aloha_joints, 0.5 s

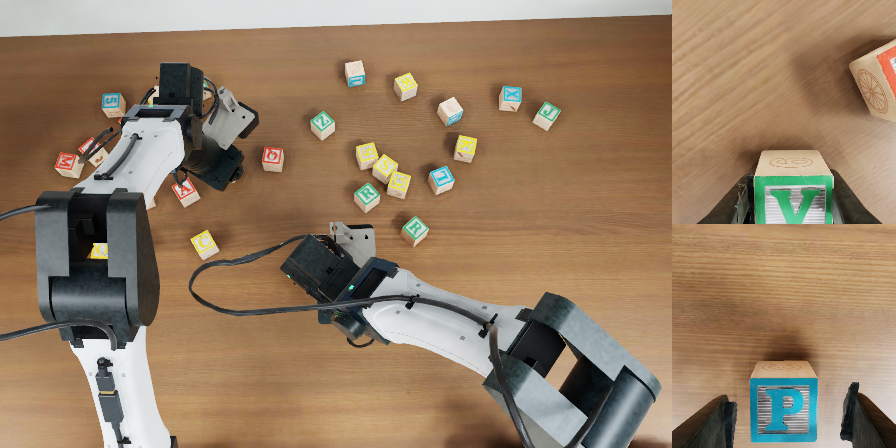R joints 49 105 58 -31 15 47, 262 -9 34, 33 0 -94, 2 -100 1, 50. L joints -4 129 92 -38 10 32, 477 186 22, 24 -19 -95, -58 -81 2, 29. Camera 32 18 912, 36 0 -93, -3 -100 -1
[-0.063, 2.248, 1.613, -0.665, 0.171, 0.550, 0.31, 0.861, 1.831, 1.019, -0.537, 0.268, 0.819, 0.52]

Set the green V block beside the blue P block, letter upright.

[-0.153, 1.969, 1.453, -0.730, 0.091, 0.337, 0.17, 0.685, 1.640, 1.097, -0.679, 0.143, 0.434, 0.52]
